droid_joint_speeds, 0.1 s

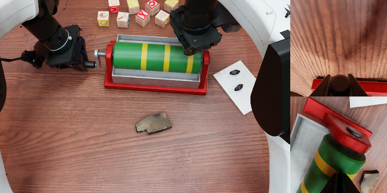R joints 23 125 114 -82 -2 87, 382 -98 129, -5 1 -100, -91 -41 4, 6. L joints -4 126 93 -58 22 -90, 400 155 39, -6 -38 -92, 100 -8 -3, 18. Camera -2 2 715, 42 0 -91, 0 -100 0

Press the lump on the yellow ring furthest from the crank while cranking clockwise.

[0.00, 0.00, 0.00, 0.00, 0.00, 0.00, 0.99, 0.00, 0.07, 0.14, -0.09, 0.00, 0.00, 0.86]
